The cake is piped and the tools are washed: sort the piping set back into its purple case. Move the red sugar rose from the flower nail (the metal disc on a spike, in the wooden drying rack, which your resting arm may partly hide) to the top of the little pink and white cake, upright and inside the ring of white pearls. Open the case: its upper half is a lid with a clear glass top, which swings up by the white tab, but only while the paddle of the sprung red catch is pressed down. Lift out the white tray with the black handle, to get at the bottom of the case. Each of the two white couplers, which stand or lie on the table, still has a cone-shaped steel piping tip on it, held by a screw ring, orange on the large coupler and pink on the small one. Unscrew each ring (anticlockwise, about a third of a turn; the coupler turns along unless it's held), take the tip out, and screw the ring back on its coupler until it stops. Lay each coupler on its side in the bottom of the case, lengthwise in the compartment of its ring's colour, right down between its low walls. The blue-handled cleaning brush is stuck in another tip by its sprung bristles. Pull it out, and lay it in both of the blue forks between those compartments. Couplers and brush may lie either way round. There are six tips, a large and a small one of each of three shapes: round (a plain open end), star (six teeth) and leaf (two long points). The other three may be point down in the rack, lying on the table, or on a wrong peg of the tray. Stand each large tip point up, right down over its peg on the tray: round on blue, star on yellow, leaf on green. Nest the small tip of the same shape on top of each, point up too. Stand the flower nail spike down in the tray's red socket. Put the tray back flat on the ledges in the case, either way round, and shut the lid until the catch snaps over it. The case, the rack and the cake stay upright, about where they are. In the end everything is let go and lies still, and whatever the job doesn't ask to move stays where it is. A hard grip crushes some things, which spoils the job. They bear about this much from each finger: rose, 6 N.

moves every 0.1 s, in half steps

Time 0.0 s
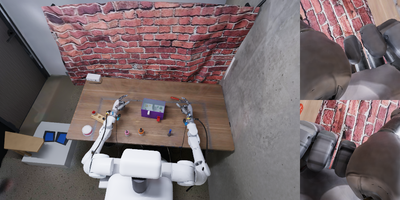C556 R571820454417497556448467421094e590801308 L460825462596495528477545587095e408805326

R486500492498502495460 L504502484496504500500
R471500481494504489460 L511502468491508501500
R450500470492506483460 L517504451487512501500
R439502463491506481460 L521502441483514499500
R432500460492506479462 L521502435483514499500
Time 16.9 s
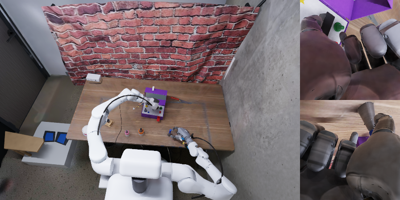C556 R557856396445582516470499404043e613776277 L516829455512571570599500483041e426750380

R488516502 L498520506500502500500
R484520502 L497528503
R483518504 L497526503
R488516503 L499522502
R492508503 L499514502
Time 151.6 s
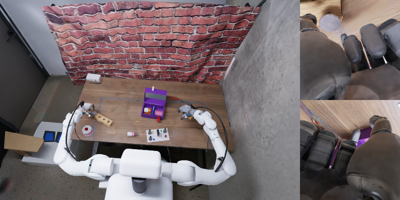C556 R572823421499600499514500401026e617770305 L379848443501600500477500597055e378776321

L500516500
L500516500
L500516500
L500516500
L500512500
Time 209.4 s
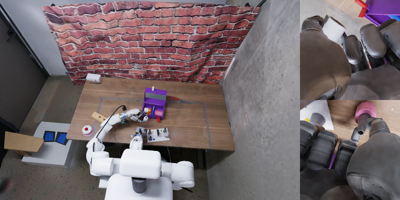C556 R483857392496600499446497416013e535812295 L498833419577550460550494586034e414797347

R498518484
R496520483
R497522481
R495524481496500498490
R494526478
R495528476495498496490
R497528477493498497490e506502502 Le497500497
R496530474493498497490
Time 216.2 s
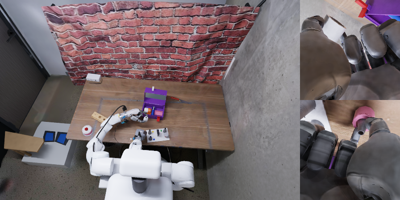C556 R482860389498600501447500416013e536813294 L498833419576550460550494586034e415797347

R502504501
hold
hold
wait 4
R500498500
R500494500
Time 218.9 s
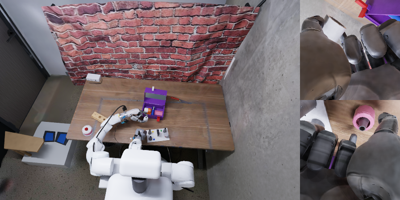C556 R482859389499600500448499415053e537813294 L498833419576550460550494586034e415797347

R500498500500480500500
R504494502500470500500e557510489
R500488504502464501500e565508491
R506490502501466503500
R507490505502466501500
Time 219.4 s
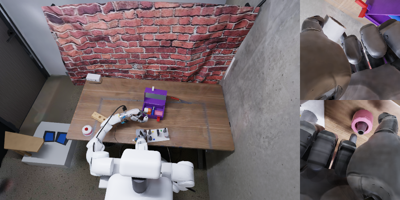C556 R483860388499600498473498404053e552814294 L498833419576550460550494586034e415797347

R505484509504464500500
R505484509504464502500
R505484509502464501500
R507484509503464499500
R506486511504466500500
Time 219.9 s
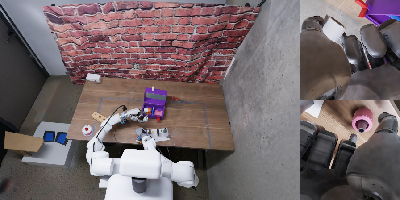C556 R483859387499600498506498400053e570812300 L498833419576550460550494586034e415797347

R507488509504466500500
R507488509503464499500
R507486509502464501500
R507488514504480500500
R507492514504496500500
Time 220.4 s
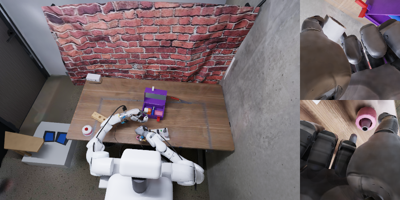C556 R485857388500600499530499405053e581807307 L498833419576550460550494586034e415797347

hold
hold
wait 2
R499510497
R499520497
R502522496
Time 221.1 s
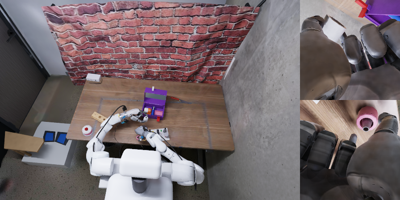C556 R485859389499600500530500405053e581807306 L498833419576550460550494586034e415797347

R502520496
R499518497
R499520497
R500518496
R500518496
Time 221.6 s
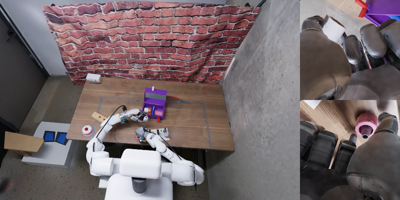C556 R485862389499600500530500405053e581807306 L498833419576550460550494586034e415797347

R500514496
R500508496
R497502497
hold
hold
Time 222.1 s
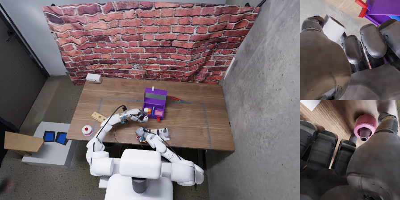C556 R485863389499600500530500405053e581807306 L498833419576550460550494586034e415797347

hold
R500502500500500500460
R500502500500500500460
R500500500500500500469
R500500500500500500470
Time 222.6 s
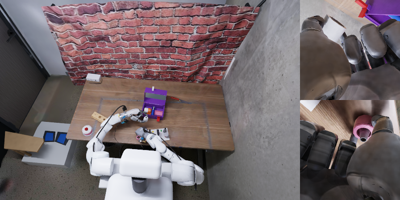C556 R485864389499600499530500405034e581807306 L498833419576550460550494586034e415797347

R500500500500500500470
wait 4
R500488500
R500476500
R499462502
R501452507
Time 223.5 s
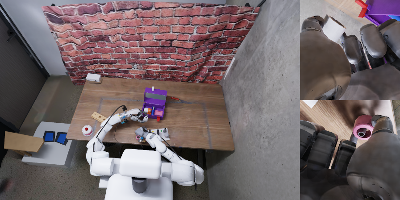C556 R484859387499600498530499405034e581807306 L498833419576550460550494586034e414797347

R503448508
R501448507
R507452499503494499490 L499502502505498509490
R512456492504486500490 L499502502510498517490
R521448487506480500490 L498496499507498509490
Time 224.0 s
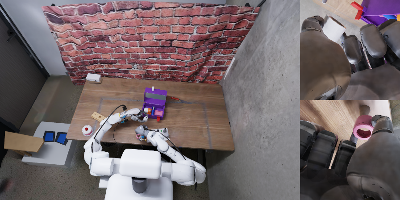C556 R486849385500600499537499407034e585804308 L498833420573557462549494587034e410796345

R523436486508476501490 L502494496
R526424500510472502490 L500502496
R529420514512468503490 L499504497
R523444523511482500490
R522452531509486499490
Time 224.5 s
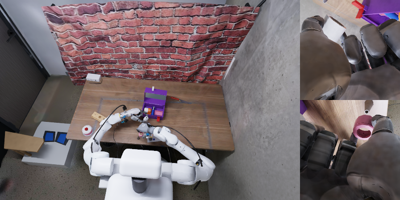C556 R491835384497600504556505418034e597794314 L498833419573557463549493587034e409796344

R520452526506478500490
R529444549511478500490
R529446556509478499490
R526452557509478499490
R525454563509478499490
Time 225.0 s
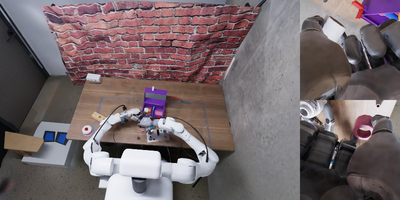C556 R496823393495600508573509432034e601786324 L498833419573557463549493587034e409796344

R524456567509476499490
R523456573509474499490
R518470555506482500490
R517474553504484500490
R513478547504482500490
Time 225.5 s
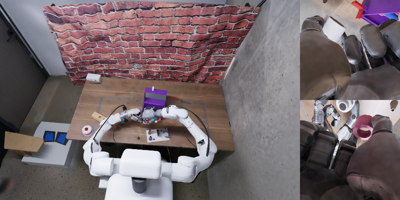C556 R500816406493599512585512448034e599778338 L498833419573557463549493587034e409796344

R513474551504484500490
R511480540504488502490
R508486527502492501490
R505500519503494499490
R502508516
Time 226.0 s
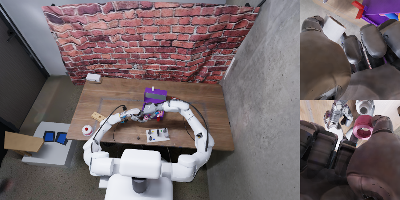C556 R501813414491599514589514456034e594774346 L498833419573557463549493587034e409796344

R502514512500496500490
R502512512
R502510512
R502510512502498501490
R501510509
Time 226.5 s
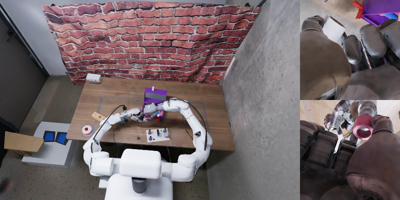C556 R502816416491599514590514458034e592774348 L498833419573557463549493587034e409796344

R500504506
hold
hold
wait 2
R502502501
R504508502
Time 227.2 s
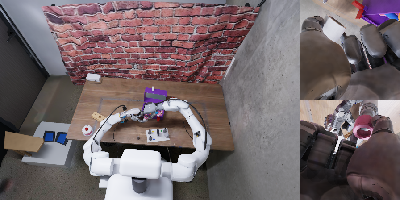C556 R502817417491599514590514459034e592774348 L498833419573557463549493587034e409796344

R504514502
R504516502
R501516503
R499516502
R499514502
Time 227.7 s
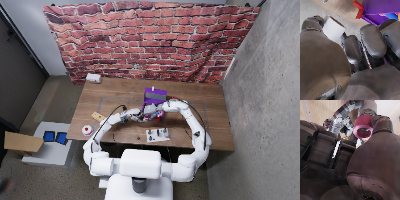C556 R502821417491599514590514459034e591775348 L498833419573557463549493587034e409796344

R499514502
R499514502
R499514502
R502510501e503494503
R502504501e505492504
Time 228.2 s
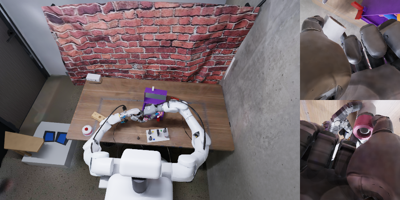C556 R502823417490599514590515459034e590776348 L497833419573557463549494587034e409796344

hold
hold
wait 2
R502504501 L500500500499492502490
R501506503 L498500499500484504490
R498506499498512506490 L496498494500476504490
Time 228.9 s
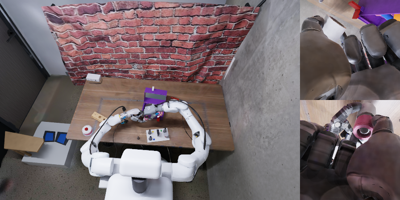C556 R502823418490599514589515457034e591776347 L497834419575559469542495591034e404797338

R498508499495524511490 L496496494500470504490
R500508496491532516490 L498496490502470505490
R500506494489534517490 L498494488501470507490
R500504494489536515490 L499492491502470505490
R500506494489534515490 L500492489504470506490
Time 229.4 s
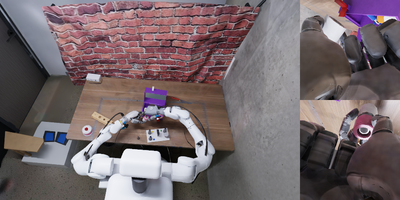C556 R502825418482598511571521433034e597783334 L496834419576564491516495599033e394797321

R499504493489534517490 L499492491504470506490
R498502495489536517490 L500490494504470506490
R498502495487536516490 L500490494506470507471
R496502494487534516490 L500490494507470505475
R497502492485534515490 L500492496507468505479
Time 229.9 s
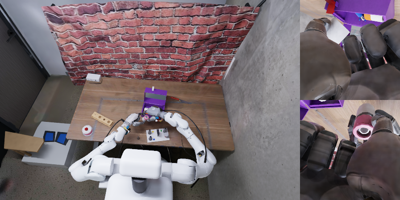C556 R501824418471595508544521412033e598791321 L496834417571569514489491599021e394800308

R497504492483534515490 L497494497508468508483
R500506494483534515490 L498494495508470508483
R502506494483534515472 L499494497508470508483
R505506498482534512473 L499496497508470508490
R509508499480534511475 L499496497508468508490
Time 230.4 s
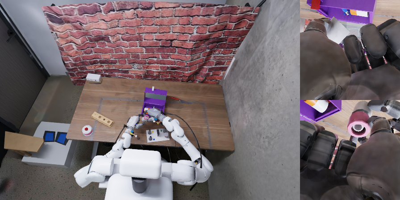C556 R499824416460591504515511402025e593798312 L496833417559572536464484592020e403806300

R510508502480534511478 L499494497509468508490
R512510503478536510480 L497494497511470509490
R514510504478536510483 L496494498511470509490
R512510503478536510487 L497494501511470509490
R512510503485522505490 L497494503508482506490
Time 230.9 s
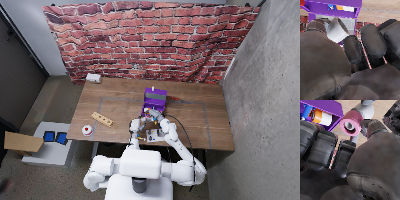C556 R499823416451587501487494401004e585805309 L497834415543573554445474579020e417813296

R510508502494508500495e502498505 L496494505506494502490
R508508501 L487492510506496502490
R506508500 L487490510
R506508500 L487490510
R506508500 L487490510
R506508500 L487490510
R506508500 L487490510
R506504500 L487490510
R506500500 L487490510
